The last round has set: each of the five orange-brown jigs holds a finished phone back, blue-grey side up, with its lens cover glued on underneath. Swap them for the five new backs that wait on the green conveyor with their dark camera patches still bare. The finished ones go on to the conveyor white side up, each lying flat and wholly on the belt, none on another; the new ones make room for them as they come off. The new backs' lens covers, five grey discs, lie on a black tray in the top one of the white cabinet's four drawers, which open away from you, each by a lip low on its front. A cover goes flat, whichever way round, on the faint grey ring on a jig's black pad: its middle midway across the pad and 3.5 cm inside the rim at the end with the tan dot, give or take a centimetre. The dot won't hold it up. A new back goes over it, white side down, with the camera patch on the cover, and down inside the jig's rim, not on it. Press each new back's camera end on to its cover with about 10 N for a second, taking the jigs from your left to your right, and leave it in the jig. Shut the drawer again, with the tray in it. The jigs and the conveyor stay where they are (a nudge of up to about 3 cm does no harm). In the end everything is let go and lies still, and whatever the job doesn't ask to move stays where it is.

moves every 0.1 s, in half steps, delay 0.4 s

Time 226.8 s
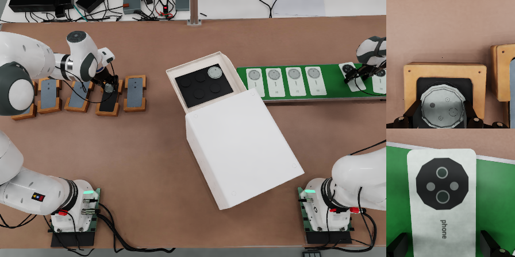C570 R690753404500600500598500519089e651614320 L386755398499600500600501495054e377608313

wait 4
R500500500500500500495 L498498499498500499514
R500500500500500500495 L498498499498500499513
R500500500500500500491 L498498499500500500513
hold
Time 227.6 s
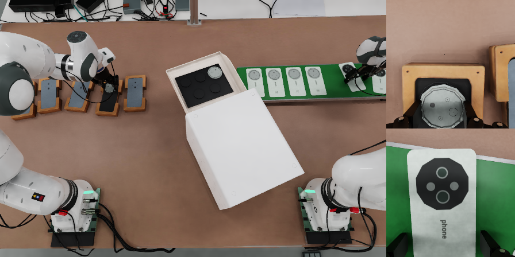C570 R690753404500600500598500519089e651614320 L387755398500600500600500495054e377608313

R500502500500500500494 L498496499
R498504499 L498494499
R497504501500500500495 L498486499
R498506499 L501480498
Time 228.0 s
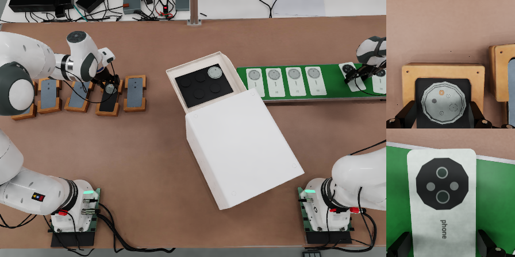C570 R690753404500600500598500519084e651614320 L387755398500600500600500495067e377608313

R500506500500500500487 L505466498499500497500
R501508498498502499490 L512452499499500493500
R501502498498502499490 L522436498499500486500
R501500498498502499492 L529422497499500481500
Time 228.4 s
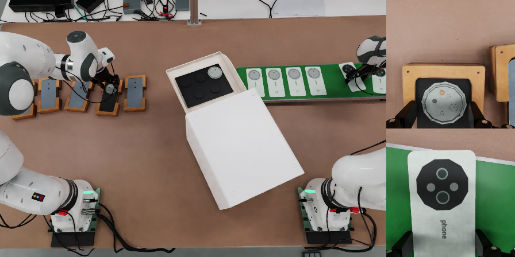C570 R690752404500600501598500519077e651613319 L387755398500600500600500495067e377608313

R495482497499502502492 L539414496498500474500
R486462497498502504492 L548408496498500470500
R457440495497502510490 L558404497498498465504
R429416494497502514490 L564402498498498461500
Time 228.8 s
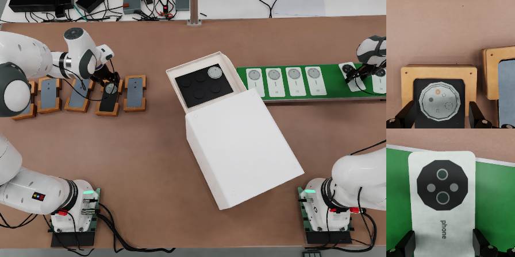C570 R690752404500600501598500519073e651613319 L389750399504600500600496495067e376606311

R388400493497502523490 L572400500498498456506
R360392487496502529490 L574398501499500454500
R337394479494502533490 L576398502498500453500
R326400473493502535490 L576398502498500453500
